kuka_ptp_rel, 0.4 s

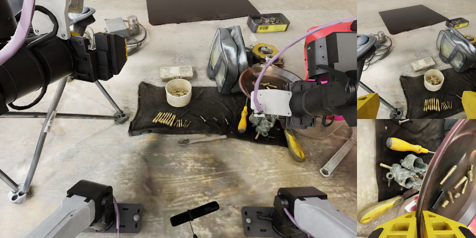R joints 4 48 50 -56 3 -85, 226 -222 190, 58 -1 -81, 81 -2 58, 4. L joints -11 37 68 -50 3 1, 207 181 380, 92 -23 -32, -25 -97 0, 79. Camera -106 25 567, 61 3 -79, 3 -100 -1

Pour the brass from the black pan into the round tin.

R: PTP_REL {A1 28.68, A2 10.56, A3 2.11, A4 3.14, A5 10.30, A6 18.99}
R: GRIP(0.0)
L: GRIP(80.3)
